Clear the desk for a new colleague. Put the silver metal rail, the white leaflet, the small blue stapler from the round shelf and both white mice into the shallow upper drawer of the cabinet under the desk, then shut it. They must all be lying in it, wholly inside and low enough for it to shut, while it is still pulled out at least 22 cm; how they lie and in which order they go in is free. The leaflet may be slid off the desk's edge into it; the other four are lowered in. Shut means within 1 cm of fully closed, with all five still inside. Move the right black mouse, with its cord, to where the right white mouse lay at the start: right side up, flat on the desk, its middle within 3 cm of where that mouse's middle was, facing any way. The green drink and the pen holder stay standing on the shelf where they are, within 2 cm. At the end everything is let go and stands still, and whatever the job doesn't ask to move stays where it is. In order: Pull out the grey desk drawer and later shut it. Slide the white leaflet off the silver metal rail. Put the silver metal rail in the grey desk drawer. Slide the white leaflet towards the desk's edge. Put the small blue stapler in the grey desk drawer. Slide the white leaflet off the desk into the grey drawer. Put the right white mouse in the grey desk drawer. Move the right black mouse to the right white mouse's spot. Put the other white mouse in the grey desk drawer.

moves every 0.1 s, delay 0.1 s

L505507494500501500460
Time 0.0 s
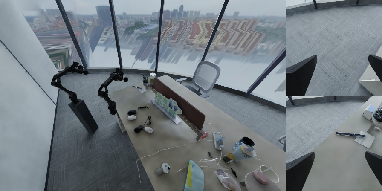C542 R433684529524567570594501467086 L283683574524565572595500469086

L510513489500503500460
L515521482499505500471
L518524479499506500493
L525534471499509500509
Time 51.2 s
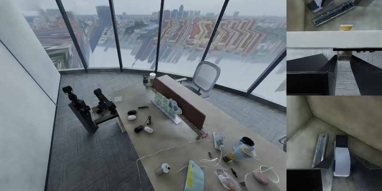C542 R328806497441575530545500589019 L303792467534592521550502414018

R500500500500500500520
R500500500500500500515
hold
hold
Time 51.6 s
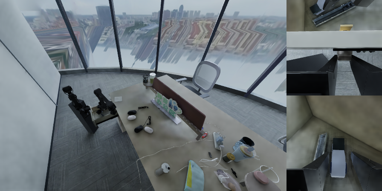C542 R328806497441575530545500589036 L303792467534592521550502414018

hold
hold
R500493500500500500528
R500486500500500500528
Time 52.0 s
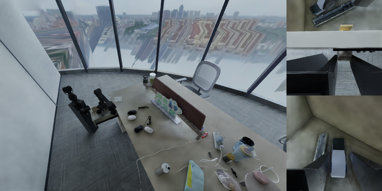C542 R327805498441575530545500589050 L303792467534592521550502414018

R505471502500500500515
R509460505
R514447508
R518440509
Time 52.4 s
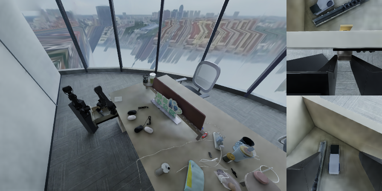C542 R330790500441575530546500589065 L303792467534592521550502414018

R517435508497503499500
R513434507494505498500
R509434503488512496500
R507433502484518494500
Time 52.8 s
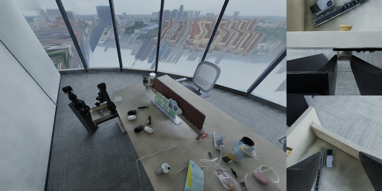C542 R335760503447581528556508583065 L303792467534592521550502414018

R512437500483523493500
R520442499484526492500
R535458499485530492500
R547470500486534492500
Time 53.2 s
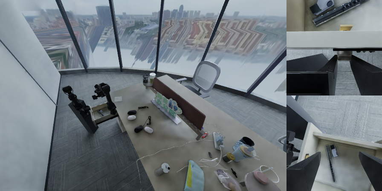C542 R343740503464590526580515558065 L303792467534592521550502414018

R558486500488536493500
R561492500490536494500
R562499499491537494500
R560500499492537494500
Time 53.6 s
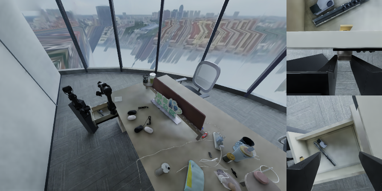C542 R367735502487596525599511509065 L303792467534592521550502414018

R559501499493537494500
R557500499494537495500
R548500498495533495500
R541500498495528496500
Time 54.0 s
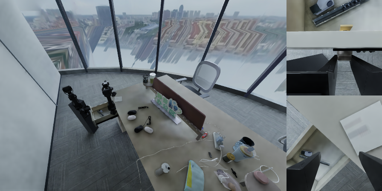C542 R391735501507598518589501455065 L303792467534592521550502414018

R527499500497519497500
R519500500498513498500
R508500500499506499500
R503500500
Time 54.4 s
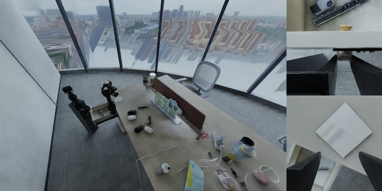C542 R397735501512598514581498441065 L303792467534592521550502414018

hold
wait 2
R503502504
R507504508
R515509518
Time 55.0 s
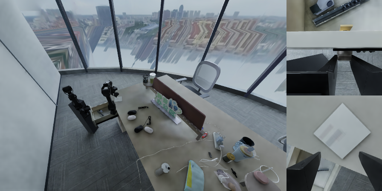C542 R399736502512598514581498441065 L303792467534592521550502414018

R522513526
R527516531
R529517533
R526519531500501501500
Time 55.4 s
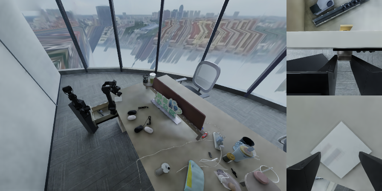C542 R409742514512598513581498441065 L303792467534592521550502414018

R523520528
R513520515
R505521506
R500516500
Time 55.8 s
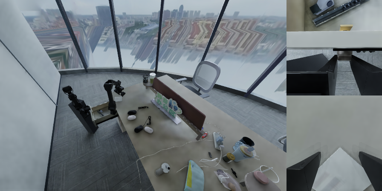C542 R415750521511599513580499441065 L303792467534592521550502414018

R500510499
R500504500
hold
hold
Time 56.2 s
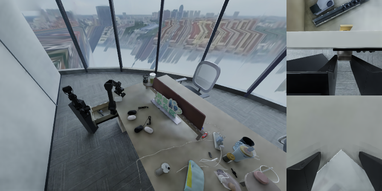C542 R415753521511599513580499440065 L303792467534592521550502414018

hold
hold
R499502499
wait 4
R500500500
R499499499
R498499498501502500500
R496499498501504500500
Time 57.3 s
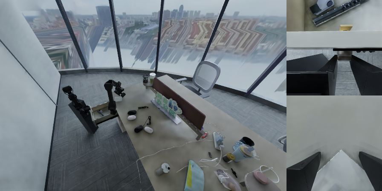C542 R415753520511599513580499440065 L303792467534592521550502414018

R492501494500509500500
R488500492500512500500
R487500490500515500500
R486500490500515501500
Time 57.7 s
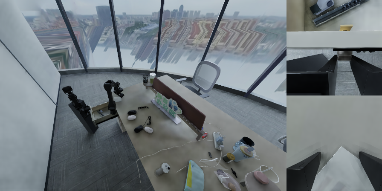C542 R410753518513598512570499429065 L303792467534592521550502414018

R486501489500515500500
R485500489501515500500
R485500489501515500500
R485500488500516500500
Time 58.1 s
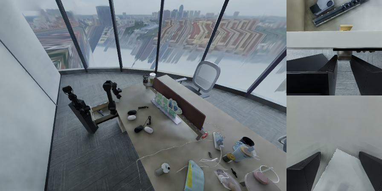C542 R404753513516598510554499416065 L303792467534592521550502414018

R484500489500515500500
R484500489500515500500
R483500488500515500500
R483501487500515500500
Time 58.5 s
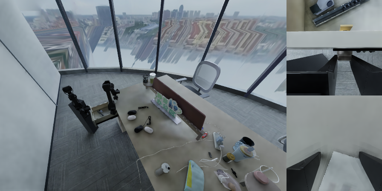C542 R398753509519598506535499406065 L303792467534592521550502414018

R483500490500512500500
R482500491500508500500
R481499494500504500500
R481500495
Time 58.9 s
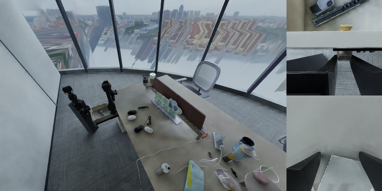C542 R390753505520598504522499403065 L303792467534592521550502414018

R481497496
R481496496
R486497497
R492498498
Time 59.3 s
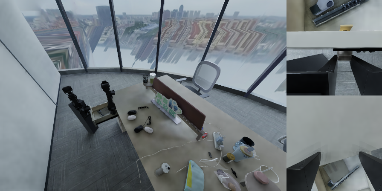C542 R383752503520598504522499402065 L303792467534592521550502414018

R496499500
hold
hold
hold
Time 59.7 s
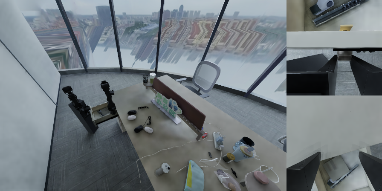C542 R383752503521598504522499403065 L303792467534592521550502414018

hold
hold
R498493499501500500520
R496488499501500500520
R491474498500500500509
